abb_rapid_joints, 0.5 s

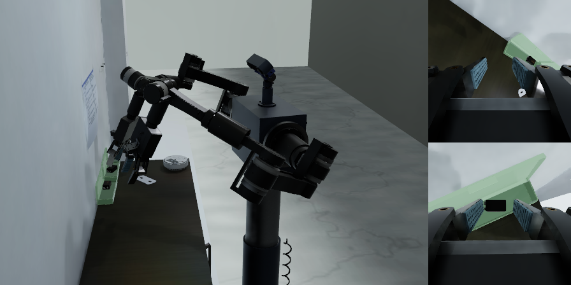R joints 21 87 -50 80 99 77, 617 -192 46, 36 -23 -91, -56 -83 0, 54. L joints -30 62 -66 72 -87 120, 596 154 127, 35 -28 -89, 24 -89 38, 47. Torso joints 324. Base. Head 0 40. Camera 750 1684 793, -26 -90 -34, -96 28 0
T_ROB_R: MoveAbsJ [20.9,86.5,-50.1,80.3,99.4,77.0], vmax, fine, tool0;
T_ROB_R: g_MoveTo 54.1;
T_ROB_L: MoveAbsJ [-30.1,62.0,-65.9,72.1,-86.5,120.1], vmax, fine, tool0;
T_ROB_L: g_MoveTo 47.3;
Set_torso [324.2];
Set_base [0.0,0.0,0.0];
Set_head [0.0,39.9];

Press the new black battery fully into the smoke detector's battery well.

T_ROB_R: MoveAbsJ [20.5,86.7,-49.4,79.8,98.9,76.8], vmax, fine, tool0;
T_ROB_R: g_MoveTo 54.3;
T_ROB_L: g_MoveTo 49.3;
